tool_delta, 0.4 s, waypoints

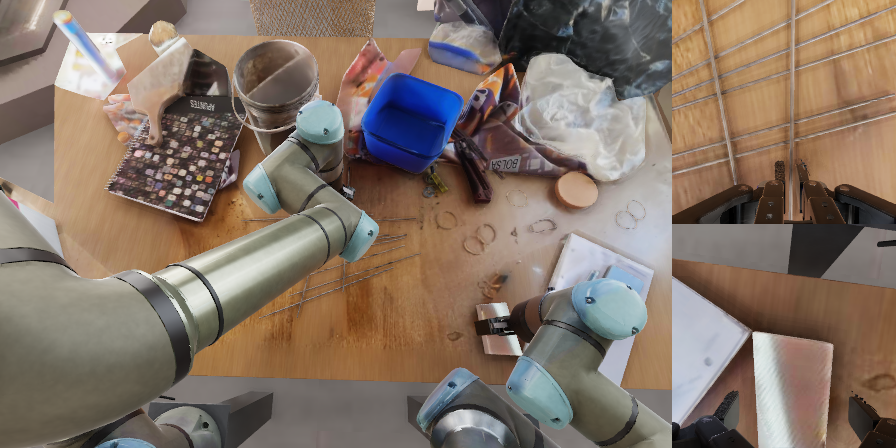R 342 754 61, 0 100 1, -100 0 -9, 88. L -25 768 353, 1 100 0, -97 1 23, 11. Camera 794, 0 93 36, 100 1 0

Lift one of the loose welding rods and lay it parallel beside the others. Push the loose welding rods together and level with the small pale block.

R500500525500500500483 L500501510500500500492
